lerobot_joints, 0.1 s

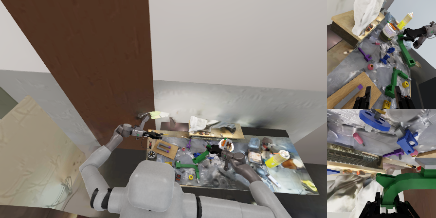R joints 34 99 -58 -101 -108 -8 -31, 436 -373 162, 63 50 -59, -61 79 3, 25. L joints -48 42 49 -88 -71 48 -38, 466 15 204, 9 -93 -36, -77 -29 57, 44. Camera -102 -39 1193, 65 4 -76, 8 -100 2
{"right_j1.pos": 34.2, "right_j2.pos": 98.9, "right_j3.pos": -57.6, "right_j4.pos": -101.3, "right_j5.pos": -108.4, "right_j6.pos": -8.4, "right_j7.pos": -30.9, "right_grip.pos": 35, "left_j1.pos": -47.6, "left_j2.pos": 41.7, "left_j3.pos": 49.3, "left_j4.pos": -88.4, "left_j5.pos": -71.4, "left_j6.pos": 47.6, "left_j7.pos": -38.2, "left_grip.pos": 63}

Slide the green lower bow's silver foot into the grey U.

{"right_j1.pos": 34.8, "right_j2.pos": 97.2, "right_j3.pos": -56.7, "right_j4.pos": -102.7, "right_j5.pos": -108.7, "right_j6.pos": -9.9, "right_j7.pos": -28.4, "right_grip.pos": 17, "left_j1.pos": -48.0, "left_j2.pos": 40.5, "left_j3.pos": 49.3, "left_j4.pos": -85.5, "left_j5.pos": -72.4, "left_j6.pos": 48.6, "left_j7.pos": -38.5, "left_grip.pos": 62}
